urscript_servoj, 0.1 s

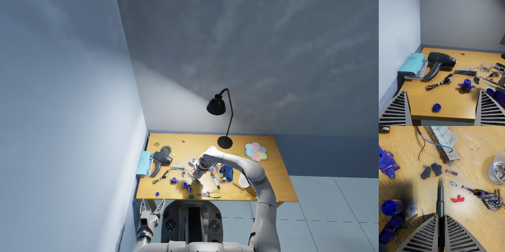R joints 12 -19 -112 -80 108 -60 -8, 531 7 34, 12 16 -98, 81 -59 0, 8. L joints 168 -16 -12 -166 -8 16 -18, 308 269 159, 92 -1 -39, 2 -100 8, 119. Camera -68 74 1279, 67 -1 -74, 2 -100 3
servoj([0.2153, -0.3292, -1.9494, -1.3907, 1.8932, -1.0495, -0.1431]) # right
rq_move(238) # right
servoj([2.9357, -0.2708, -0.2121, -2.9012, -0.1424, 0.2764, -0.3194]) # left
rq_move(2) # left

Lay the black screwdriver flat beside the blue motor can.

servoj([0.2375, -0.4281, -1.9426, -1.5472, 1.9877, -1.0367, -0.2783]) # right
rq_move(252) # right
